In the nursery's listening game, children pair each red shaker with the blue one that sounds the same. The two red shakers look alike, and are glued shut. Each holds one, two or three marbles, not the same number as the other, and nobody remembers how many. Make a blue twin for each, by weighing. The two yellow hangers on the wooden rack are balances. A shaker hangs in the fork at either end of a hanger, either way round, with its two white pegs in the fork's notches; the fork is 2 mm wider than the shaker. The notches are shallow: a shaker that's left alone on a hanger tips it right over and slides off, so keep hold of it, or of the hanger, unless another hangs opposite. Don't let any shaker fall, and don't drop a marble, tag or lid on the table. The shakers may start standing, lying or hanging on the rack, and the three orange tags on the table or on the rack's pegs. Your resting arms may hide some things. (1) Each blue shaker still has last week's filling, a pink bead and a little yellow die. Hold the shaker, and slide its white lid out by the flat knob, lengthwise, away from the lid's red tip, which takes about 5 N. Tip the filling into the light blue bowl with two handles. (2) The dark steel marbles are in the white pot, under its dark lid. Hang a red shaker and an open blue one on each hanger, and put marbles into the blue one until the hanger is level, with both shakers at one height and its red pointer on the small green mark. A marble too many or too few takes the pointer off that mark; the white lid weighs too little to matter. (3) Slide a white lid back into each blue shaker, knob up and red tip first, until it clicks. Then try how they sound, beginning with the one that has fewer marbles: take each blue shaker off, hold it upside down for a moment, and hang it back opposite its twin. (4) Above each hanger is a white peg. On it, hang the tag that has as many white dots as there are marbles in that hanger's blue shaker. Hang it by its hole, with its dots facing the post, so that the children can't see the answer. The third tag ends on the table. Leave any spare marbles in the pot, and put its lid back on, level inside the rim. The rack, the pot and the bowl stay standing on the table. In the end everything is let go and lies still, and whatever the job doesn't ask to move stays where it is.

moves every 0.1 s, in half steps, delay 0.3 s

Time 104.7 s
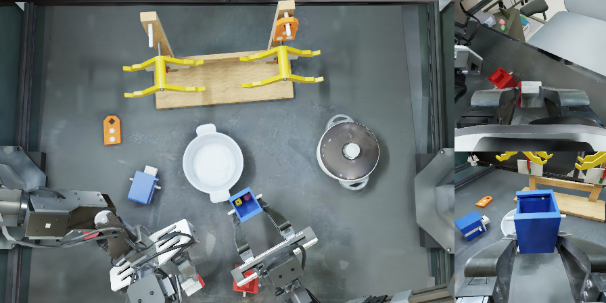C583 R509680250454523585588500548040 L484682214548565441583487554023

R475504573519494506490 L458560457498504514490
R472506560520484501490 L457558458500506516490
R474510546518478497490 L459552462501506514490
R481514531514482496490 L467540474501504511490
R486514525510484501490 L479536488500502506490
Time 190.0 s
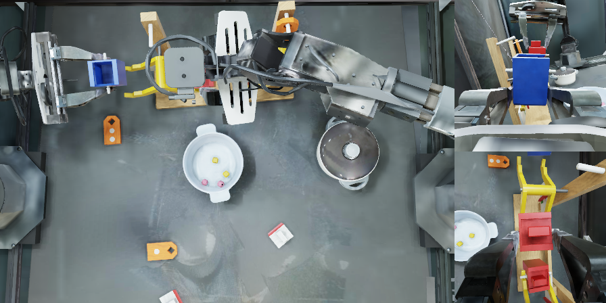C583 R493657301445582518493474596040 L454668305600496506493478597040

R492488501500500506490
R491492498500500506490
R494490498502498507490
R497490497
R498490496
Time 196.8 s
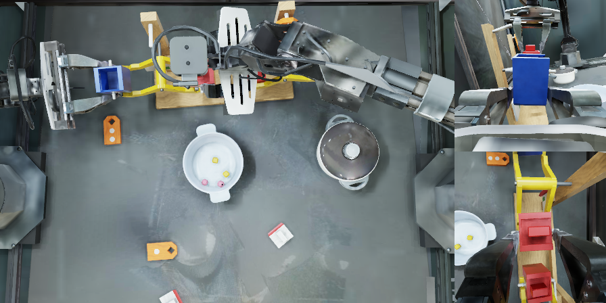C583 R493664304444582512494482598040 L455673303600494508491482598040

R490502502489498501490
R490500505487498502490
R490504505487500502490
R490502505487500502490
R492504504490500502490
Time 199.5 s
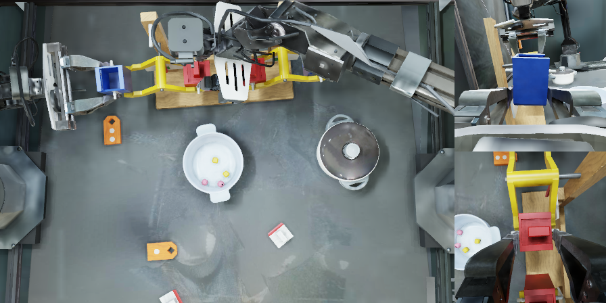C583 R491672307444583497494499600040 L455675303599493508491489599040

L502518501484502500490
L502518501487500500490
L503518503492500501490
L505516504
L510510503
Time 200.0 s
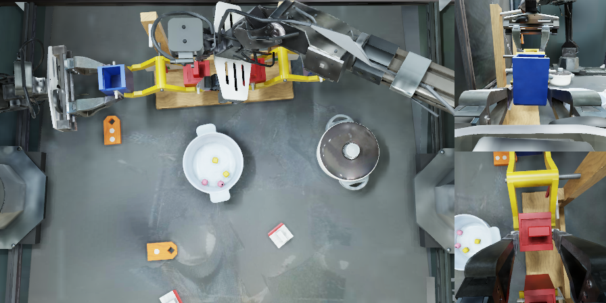C583 R491672307444582498494499600040 L455678303599494509491500600040

L517504504
L520502504
L519504506
L513504503
L510506503
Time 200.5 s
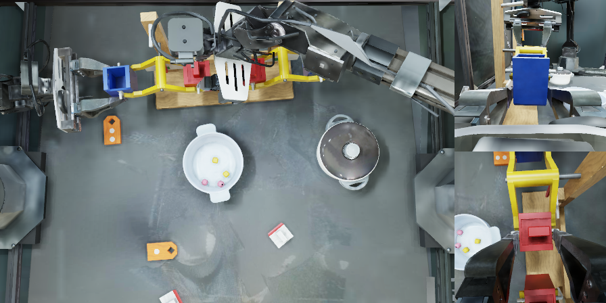C583 R491672306444583497494499600040 L456680303599494509491503600040

L510510503
L510512503
L510510503
L507506504
L505504504
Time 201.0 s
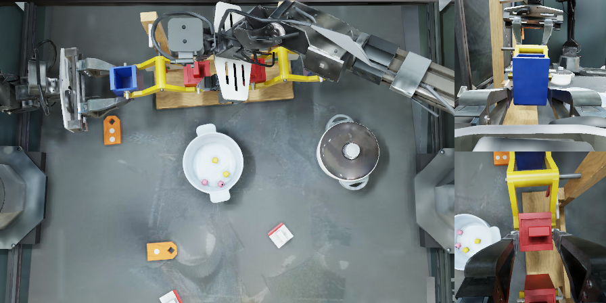C583 R491672306444583497494499600040 L459681303599494509491504600040

L503502503
L503502503
L503502503
L502502504
hold
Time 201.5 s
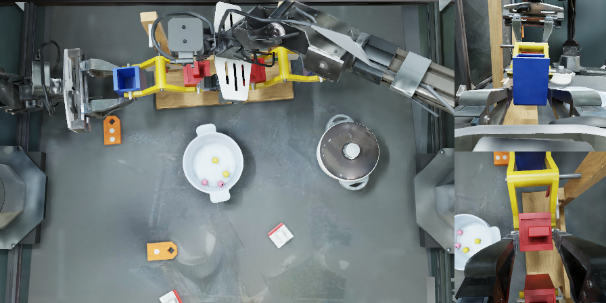C583 R491672306444583497494499600040 L460682304599494509491504600040

hold
L502500504
L502500504
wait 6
R500500503500500500519 L499502502500500500520
R500500500500498500519 L499502502500500500520
R500498500500500500517 L499502502500500500517
hold
hold
hold
hold
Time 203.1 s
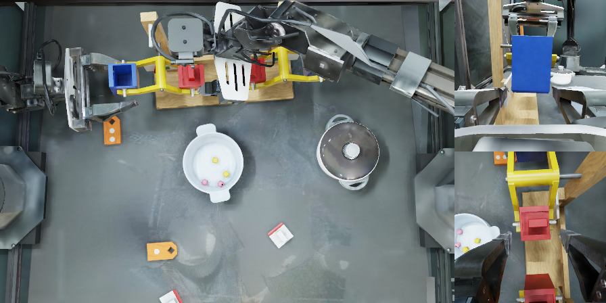C583 R491672306444583497494499600058 L461683304599494508492503600058

hold
hold
R504492501 L490500499
R510484501 L480500499
R521468502 L463502497
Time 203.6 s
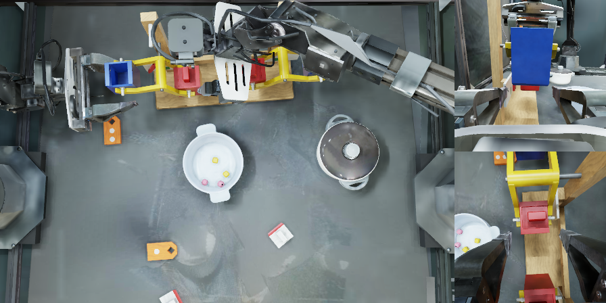C583 R491672306444583497494499600058 L461683304599494508492503600058

R530456505 L450502494
R536452507 L444504492
R537454503 L442504491
R541466485504492495494 L462504489
R544480467508484494494 L482502490
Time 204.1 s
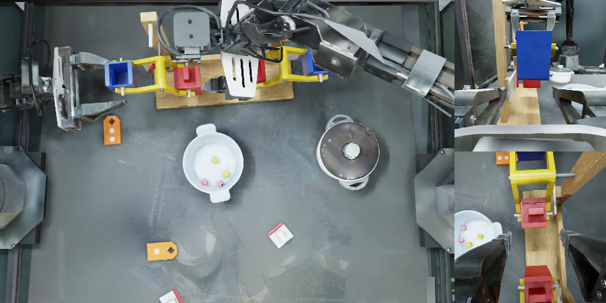C583 R494667307443582497493499600058 L454683304599493508492502600058

R552490455512482492500 L498502487
R555492447513482490500 L498502490
R558496444512482489500 L499502492
R561502450509484489500 L499502492
R564506455509488489500 L499502492
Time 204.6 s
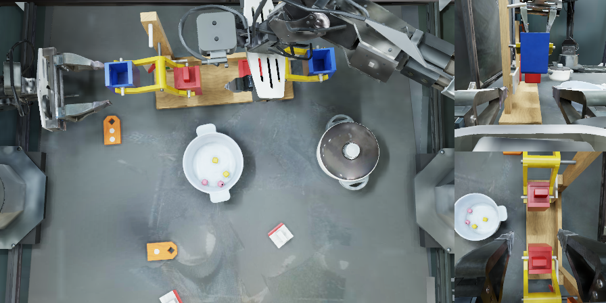C583 R504660303446584498487494599053 L448683304599494508492501600058

R566510459506490490500 L498502493
R566514459505492488500 L499502492
R569518462505494488500 L499502492
R569522464503496487500 L499502492
R569524464502498488500 L499502492
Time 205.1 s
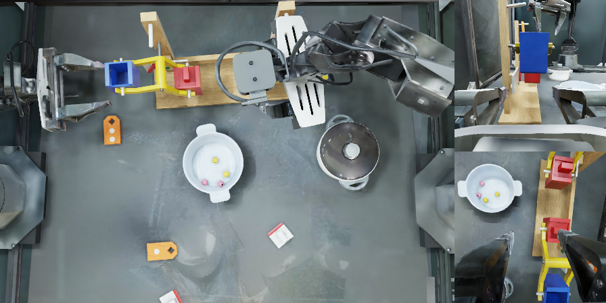C583 R517657294451587500479488597053 L448683304599494508492501600058

R571528469499502489500 L499502492
R571532469499502489500 L499502492
R570534470498504487500 L499502492
R567536473498504487500 L499502492
R569542474496506486500 L499502492
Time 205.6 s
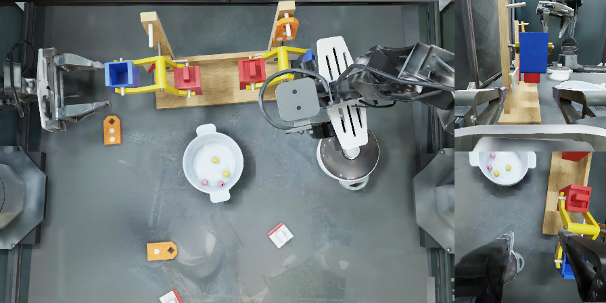C583 R533659288456590503477485596053 L448683304599494508492501600058

R570542476496506486500 L500502494
R570546476496508486500
R571546479496508486500
R568550479494510485500
R568552479493510484500
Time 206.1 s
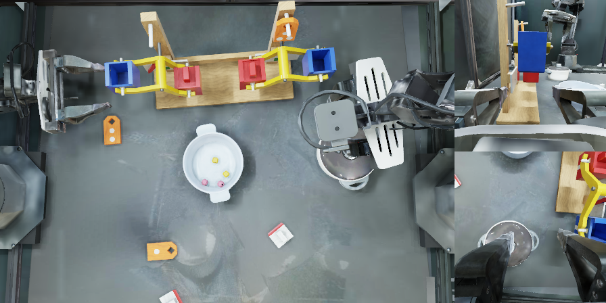C583 R547663282462592504480487597053 L448683303599494508492503600058

R565552479493510484500
R557548483492508485500
R547544485492508485500
R532538487487504484500
R519536487484498481500
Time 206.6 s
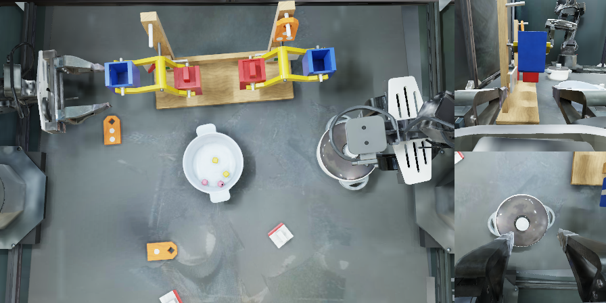C583 R560669277467594505485489598053 L448683303599494508492503600058

R506538492486498486500
R500540494491498489500
R497536497495498493500
R500532497495498493500
R501532496494498492500
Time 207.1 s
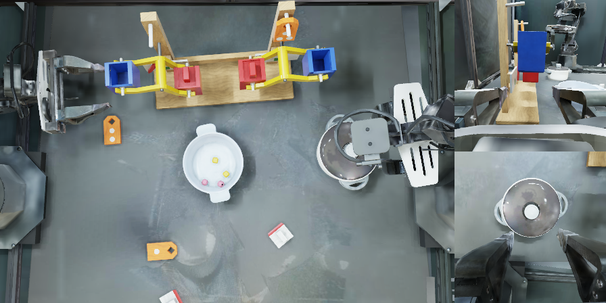C583 R566673275474597500487496599053 L448683303599494508492503600058

R500534497494498492500
R501536496496498492500
R501536496496500492500
R501532496495498493500
R502528494495498493500
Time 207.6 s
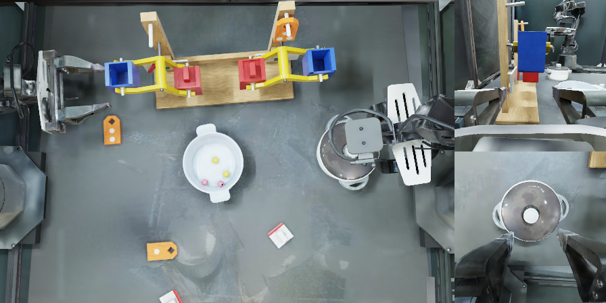C583 R565676276474597500487497599053 L448683303599494508492503600058

R504522493495498493500
R505522494496498492500
R506522492495498490500
R506522492495498490500
R505520494495498493500
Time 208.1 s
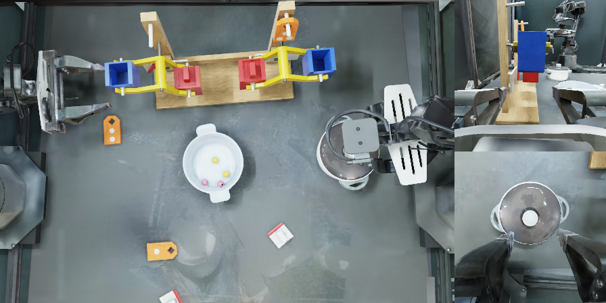C583 R564678276474597500487497599053 L448683303599494508492503600058

R505520494495498493500
R504520493495498493500
R505520494495498493500
R505520494495498493500
R505520494495498493500
R505520494495498493500
R505520494496498492500
R504516498497500495500
R502512501
R502512501
R501512498
R500512500
R500512500
R500512500
R500512500
R500512500
R500510500
R502508501
R500504500
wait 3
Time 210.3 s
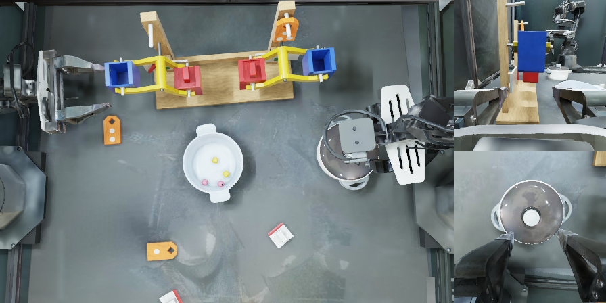C583 R564679276476597498487499599053 L448683303599494508492503600058

R500514494500498497500
R499524492500496497500
R496538492
R495544490
R498538490
R499534492
R501530493
R501528493
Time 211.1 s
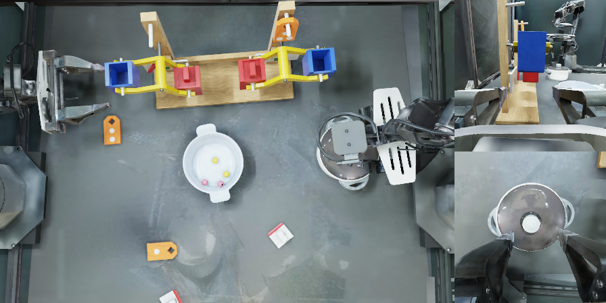C583 R563684276476597499487498599053 L448683303599494508492503600058

R502526491
R501522490
R502522491
R503522490
R505522491
